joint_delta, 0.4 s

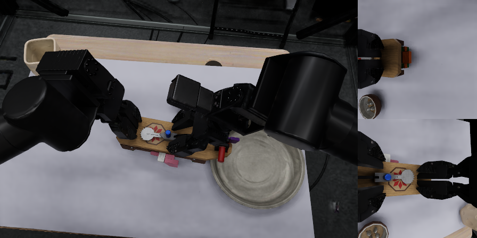R joints -69 -34 65 -118 -56 71 21, 394 50 129, 6 57 -82, 99 -10 0, 32. L joints -55 52 -56 -123 172 -55 86, 411 149 122, -3 -31 -95, 99 -14 1, 4. Camera 155 21 759, 41 3 -91, 7 -100 0

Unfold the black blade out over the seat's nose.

R506505511505509488492491 L502501497502498498498499
